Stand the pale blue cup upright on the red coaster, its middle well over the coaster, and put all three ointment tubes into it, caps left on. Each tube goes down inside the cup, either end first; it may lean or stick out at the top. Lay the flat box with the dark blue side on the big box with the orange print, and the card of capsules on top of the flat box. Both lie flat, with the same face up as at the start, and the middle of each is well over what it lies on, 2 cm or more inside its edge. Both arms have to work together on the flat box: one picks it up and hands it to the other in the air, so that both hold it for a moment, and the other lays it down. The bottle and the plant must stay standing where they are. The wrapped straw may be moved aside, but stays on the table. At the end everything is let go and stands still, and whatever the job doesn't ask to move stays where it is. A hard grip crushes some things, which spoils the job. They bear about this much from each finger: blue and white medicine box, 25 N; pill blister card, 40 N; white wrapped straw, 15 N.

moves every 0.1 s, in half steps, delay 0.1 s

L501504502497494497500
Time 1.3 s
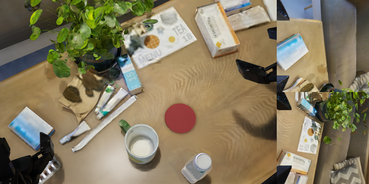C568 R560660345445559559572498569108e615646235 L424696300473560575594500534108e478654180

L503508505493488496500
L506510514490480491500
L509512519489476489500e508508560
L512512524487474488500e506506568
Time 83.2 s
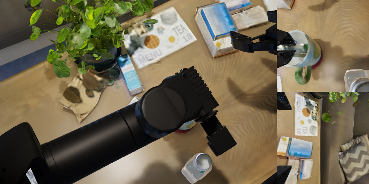C568 R564666364461564566586500550108e651594274 L530694321510596528416523451012e454619254

L501508496499500502509
L499506498499500502507
L499506498
L501504498
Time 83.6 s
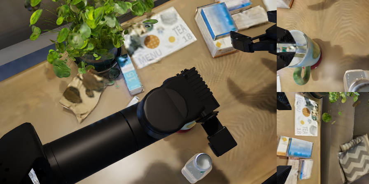C568 R564666364461564566586500550108e651594274 L530695321509596528416523450020e454619254

hold
hold
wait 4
L496476499
L494452500
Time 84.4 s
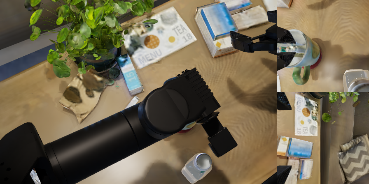C568 R564666364461564566586500550108e651594274 L530695320509596527416522451020e454619254

L473446499498490493507
L452456493497480489507
L438482483496474486514
L442500476496474486510
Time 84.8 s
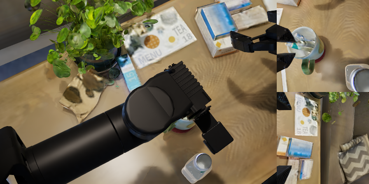C568 R564666364461564566586500550108e651594274 L523688318510596526422524443026e447618251

L439510473494472486515
L440510475494472486511
L440510475494472486516
L440510475494472486511
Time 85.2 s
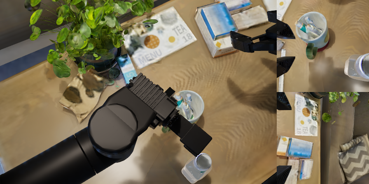C568 R564666364461564566586500550108e651594274 L511690313514596524437527428042e438622240

L439508475494472486515
L438508477496472486510
L438508477496472486514
L437510474494472486510
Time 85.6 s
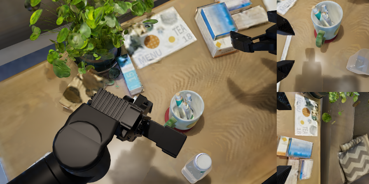C568 R564666364461564566586500550108e651594274 L497693307519595523457529414060e430624227

L436508476494472486512e475510433
L436508476496470486508e477508433
L438510477496470486510
L437510474496472486507
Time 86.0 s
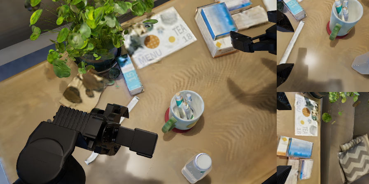C568 R564666364461564566586500550108e651594274 L486695302523595523476529407071e425625216

L434508477496472486508
L434510477493470488505
L434508477493470488506
L434508475496472486500
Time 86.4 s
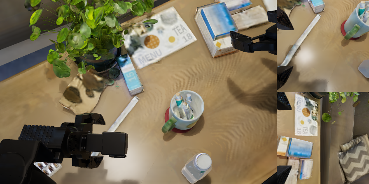C568 R564666364461564566586500550108e651594274 L474698297527593524497525403079e421624205

L432508477496472486505
L432510477495472488500
L432510477495470488500
L432510477495470488500
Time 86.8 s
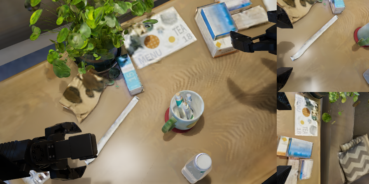C568 R564666364461564566586500550108e651594274 L460700291532591526521520404085e419621195

L430512476495472488500
L432510477495472488500
L430510476493470488500
L432510477495472488500
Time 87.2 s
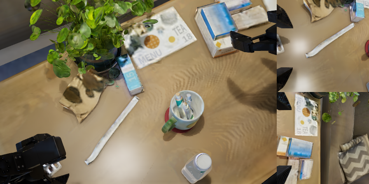C568 R564666364461564566586500550108e651594274 L447703286535589528542512410085e417618188

L429510478495472488500
L432510477494472490500
L453504489497482495500
L463504490497486495500e504502487
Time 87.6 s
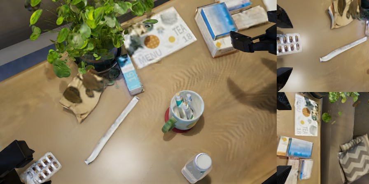C568 R564666364461564566586500550108e651594274 L437706282536588531556506418085e417616183

L467504491498486493500e506504487
L463506490498484493500
L474502495500488494500
L480506498501494498500
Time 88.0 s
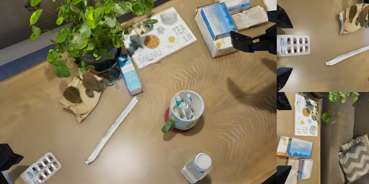C568 R564666364461564566586500550108e651594274 L431707279537587532564501423085e417616182

L487510501
L493512502500498500500
L496514501
L496514499501498498500
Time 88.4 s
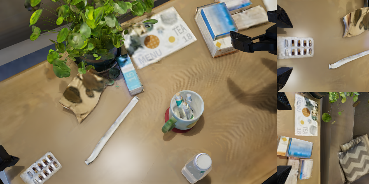C568 R564666364461564566586500550108e651594274 L429710279537587533566500425085e418617182

L496514499
L498512499
L499506502
hold
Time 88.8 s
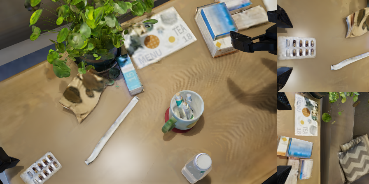C568 R564666364461564566586500550108e651594274 L428712279538587533566500425085e418618182

hold
hold
L507516506502498501493
L512532510502498501493
L513538504498500499493
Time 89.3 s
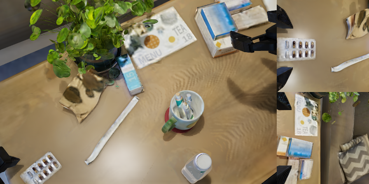C568 R564666364461564566586500550108e651594274 L428714280537586534567501426082e419619183

L506534502
L499518502
L500508500
L498500501502500501493
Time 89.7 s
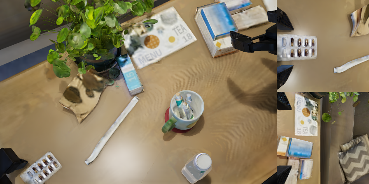C568 R564666364461564566586500550108e651594274 L430720280537587533567500426077e420622185

L499500502502500501493
L498500499500500500486
L498500499500500500486
L498498501500500500486
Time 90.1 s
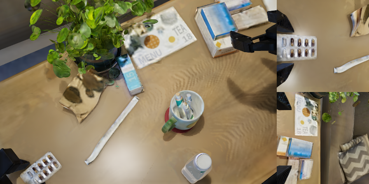C568 R564666364461564566586500550108e651594274 L430720280537587534567500426067e420622185

L499498502500500500486
L499498502500500500486
L500500500500500500486
L500500500500500500493
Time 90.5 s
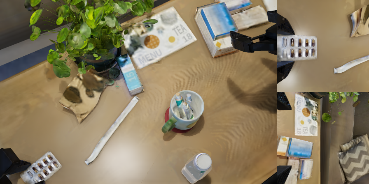C568 R564666364461564566586500550108e651594274 L430720280537587534567500426059e420622185

L500500500500500500493
L500474500500500500493
L500448500
L497432503
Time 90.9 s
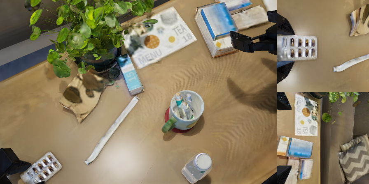C568 R564666364461564566586500550108e651594274 L430717279537587533567500426059e420621184

L496432505
L497458503
L497482503
hold
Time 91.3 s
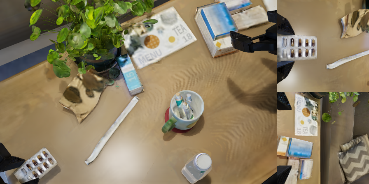C568 R564666364461564566586500550108e651594274 L430707280537587533567500425059e417616182

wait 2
L520490510500504500490
L538482519500508500490
L558476529502510499490
L563476528501512498490
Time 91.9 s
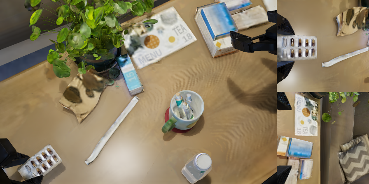C568 R564666364461564566586500550108e651594274 L434705282538587532565500424059e417617183

R488500490501492498500 L567474529500512500490
R477500479499484498500 L564474530502512501490
R461500462497472495500 L567474529502514499490
R452498456499466496500 L565474528500512500490
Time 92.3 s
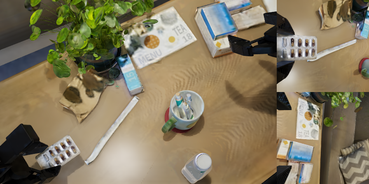C568 R560667361457565562582500557108e651593274 L446700288541587530558500419059e418619188

R449498453499462496500 L564474530500512500490
R449502451497462495500 L566472531501514498490
R449500451498462493495 L564474530500512500490
R447500450498462493495 L564474530502512501490
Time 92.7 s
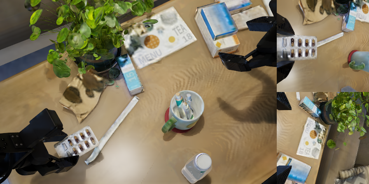C568 R550667352444568548564498577108e651591276 L458695293543587526552500414059e419622196

R447500450499462496494 L567474529502514501490
R449500451499462496500 L563476528500512500490
R450502449497462495500 L565474528500512500490
R447500450498460493500 L565474528500512500490
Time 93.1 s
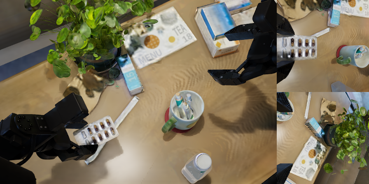C568 R540667341436570531541498591102e649589282 L471690299545587522545500411059e422624205

R449502451498462493500 L565474528500514500490
R451500453500462494500 L563474528502514501490
R451500453499462496494 L560474529502512501490e525510553
R449500453499462496494 L563476528500512500490e529508554
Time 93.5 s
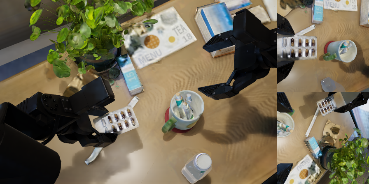C568 R528667330433573509511498599101e642584293 L484683305547587518536501407059e426625217

R449502453497462495493 L565476528500512500490
R449502451497460495500 L560476529500512500490
R452510457500466494500 L555476526500510500490
R453518460500472494500 L549480524500510500490
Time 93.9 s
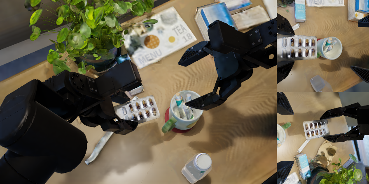C568 R520667321435575492487499599095e635579302 L495679310548586515529500404059e430626226

R472512474499482498500 L531490515500506500490
R477518485498490499500 L511498505
R474526491
R473528486501494498500
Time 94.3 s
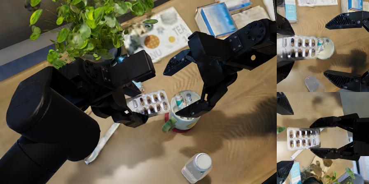C568 R513670317437576485476500597095e626577309 L500677313549586513526500403059e433625231

R482520489
R485516494
R487516496
R488514497
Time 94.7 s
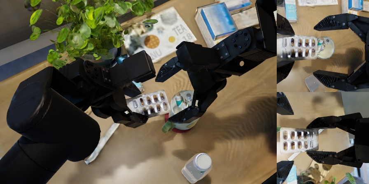C568 R509674315438577483474500597095e620577313 L500677312549586513526500403059e433625231

R490512497
R490510497
R490510497
R490510497
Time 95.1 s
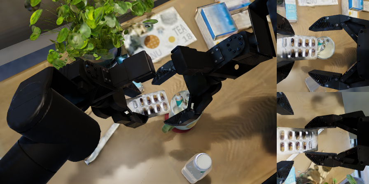C568 R507677314438577483474500597095e618577315 L500677312549586513526500403059e433625231

R492508498
R496504499
hold
hold
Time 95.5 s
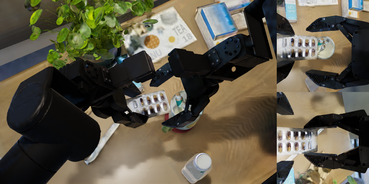C568 R507678314438577483474500597095e616578316 L500677312549586513526500403059e433625231

hold
R497494503500500500493
R496490505500500500493
R498492506500500500486
R501496502500500500486
R502500501500500500486
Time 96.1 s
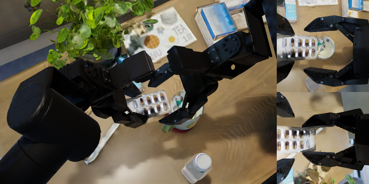C568 R506677314438577483474500597082e616577316 L500677312549586513526500403059e433625231

R502500501500500500486
R502500501500500500486
R500500500500500500486
R500500500500500500486
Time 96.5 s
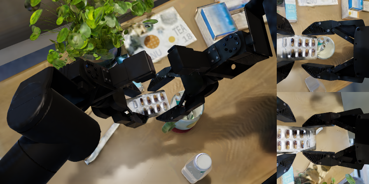C568 R506677314438577483474500597065e616577316 L500677312549586513526500403059e433625231

R501500498500500500486
R500500500500500500486
R500500500500500500486
R500500500500500500493
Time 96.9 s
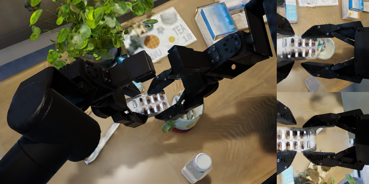C568 R506677314438577483474500597059e616577316 L500677313548586514526501404059e433625231

R500500500500500500493
R500500500500500500493
hold
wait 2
L500500500500500500528
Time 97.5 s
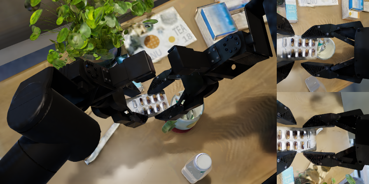C568 R506677314438577483474500597059e616577316 L500677313549586514526500404059e433625231

L500500500500500500528
L499500502502500501522
L497500503501500502509
L495500503
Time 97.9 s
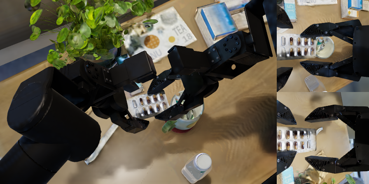C568 R506677314438577483474500597059e616577316 L501677312549586513526500403085e433625231

L498502501
hold
hold
L488482497500500500510
L479462494500500500510
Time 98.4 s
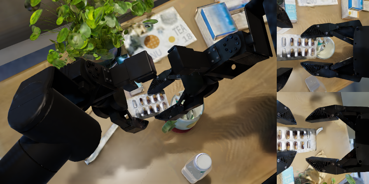C568 R506677314438577483474500597059e617577316 L500677312548587513525500403086e432624231

R510502515500508500490 L463448492502498501518
R521506529500516500490 L453444489502498501513
R533510545501526498490 L447456481500500500511
R542512551499532498490 L444468478502500499506
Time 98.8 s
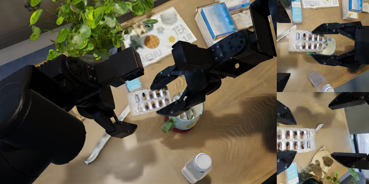C568 R509677320437577490485500599059e620578314 L492667308548587512526500403105e427620227

R544510552498534499490 L443482474
R543512554500534500490 L444490470
R544512552500532500490 L445492468
R546514552498532499490 L444492470
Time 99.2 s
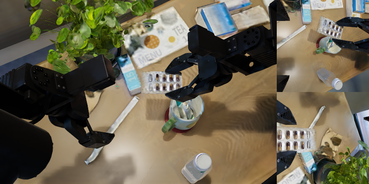C568 R517679331436576506508499600059e626580309 L481665303549586513525500403108e421617218

R547514555498534499490 L444492470
R545514554500534500490 L444492470
R543514554500534500490 L448492471
R543514554498534499490 L453492474
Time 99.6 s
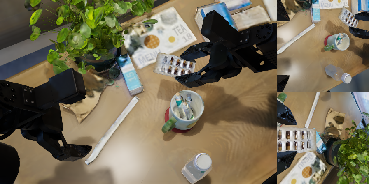C568 R526681343439576521532499595059e631581306 L470664296549586513526500403108e417615209

R543514554498532499490 L473494484
R545512554500532500490 L491496495
R545512554500534500490
R543512554498534499490
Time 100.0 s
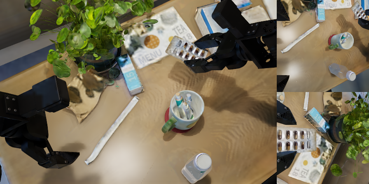C568 R535683355446576535554500584059e632582305 L467664295549586513526500403108e415613205

R543512555500532500490
R542512557500532500490
R543514554500532500490
R541512553500532500490
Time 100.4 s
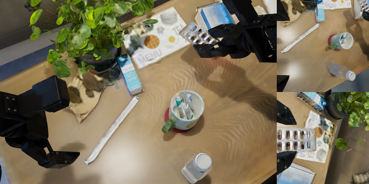C568 R543685365454576545570500571059e632583305 L467664295549586513526501403108e415613205

R541512553500532500490
R541512553500532500490
R541512553500532500490
R541512553498532499490
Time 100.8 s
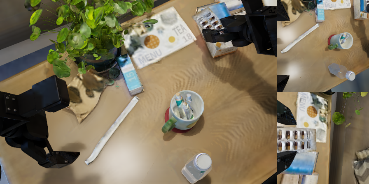C568 R552687378468576556587500550059e629584307 L467663295549586513526501403108e415613205

R539512552500532500490
R533510546501528498490
R523510529501518498490
R510518517500508500490
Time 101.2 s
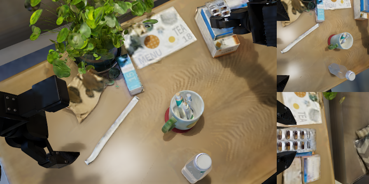C568 R559689386479576561594500533059e626585310 L467663295549586513526501403108e415613205

R507530506500506500490
R506532502
R506528500
R506522500498502499490
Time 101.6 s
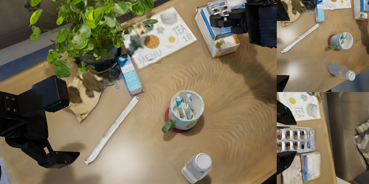C568 R560693389481576562596500529059e623586311 L467663295549586513526501403108e415613205

R502514499
R499512498
R499514498
R499516496
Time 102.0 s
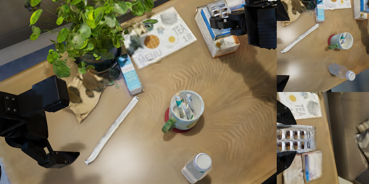C568 R560695389482576562596500529059e622587312 L467663295549586513526501403108e415613205

R501518496
R501516496
R501510496498500499522
R501506496498500499522
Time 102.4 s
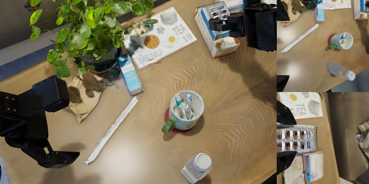C568 R561698389482576562596500528060e621588313 L467663295549586513526501403108e415613205

R501502498500500500518
R499502498500500500508
hold
R499502498
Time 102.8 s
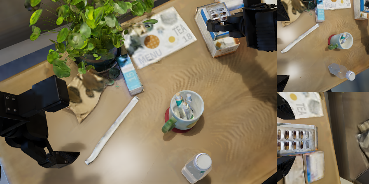C568 R561698389482576562596500528080e621588313 L467663295549586513526501403108e415613205

hold
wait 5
R501480496500500500513
R502458492500500500513
R505424489501500502525
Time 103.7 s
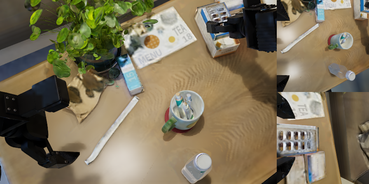C568 R561695387482577561596499528089e624587311 L467663295549586513526501403108e415613205

R505406483501500502519
R508398473501500502514
R508400463503500503506
R507418467
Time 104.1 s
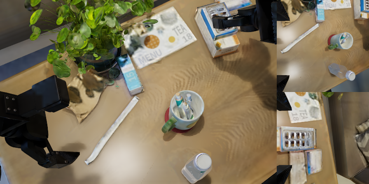C568 R563680381483578561596499529108e632583304 L467663295549586514526501403108e415613205

R503436476
R501464490
R500484500
R501494504
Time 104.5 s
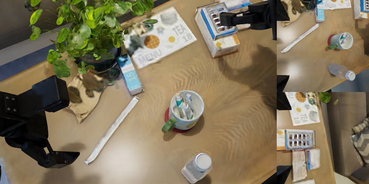C568 R564671377482577561596500529108e639583297 L467663295549586514526501403108e415613205

R501496504
R501496504
hold
hold
